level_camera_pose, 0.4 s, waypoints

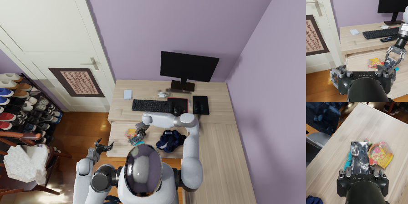R -148 1392 497, -31 93 -18, -51 0 86, 61. L -381 1220 415, 21 57 79, 96 2 -28, 102. Camera 1422, -1 85 53, 100 2 0
R463848374469593482449500586061 L405805354521557579596502472102

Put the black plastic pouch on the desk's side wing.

R463846374469593482449500586020
